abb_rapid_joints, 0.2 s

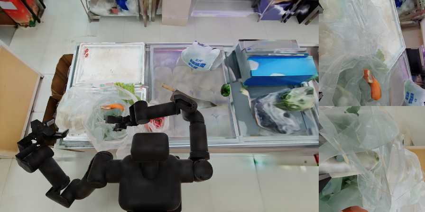R joints 96 -177 -85 -103 -88 42 -15, 278 265 200, 5 70 -72, 100 0 7, 45. L joints 29 34 72 -125 7 50 -93, 256 537 310, 70 -41 -59, -51 -86 -1, 107. Camera 27 -30 1267, 34 -1 -94, 0 -100 1
T_ROB_R: MoveAbsJ [96.1,-177.2,-84.5,-103.2,-88.1,41.8,-14.9], vmax, fine, tool0;
T_ROB_R: g_MoveTo 45.1;
T_ROB_L: MoveAbsJ [29.3,34.5,72.2,-124.8,6.7,50.2,-92.9], vmax, fine, tool0;
T_ROB_L: g_MoveTo 106.6;

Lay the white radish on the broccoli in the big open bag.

T_ROB_R: MoveAbsJ [96.8,-177.2,-83.8,-102.9,-87.1,41.0,-14.0], vmax, fine, tool0;
T_ROB_R: g_MoveTo 7.2;
